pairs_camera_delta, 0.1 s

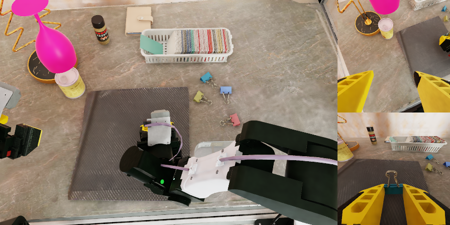R -30 35 718, -11 -65 75, 99 -10 5, 32. L -322 30 591, 23 -11 97, 93 33 -18, 79. Camera 703, -1 -45 -89

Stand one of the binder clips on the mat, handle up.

R: position x=-4 y=-8 z=+25 rotation rx=-0.5 ry=-0.3 rz=-0.6 grip=-5 | L: position x=+0 y=+0 z=+0 rotation rx=-0.1 ry=+0.1 rz=+0.0 grip=+1
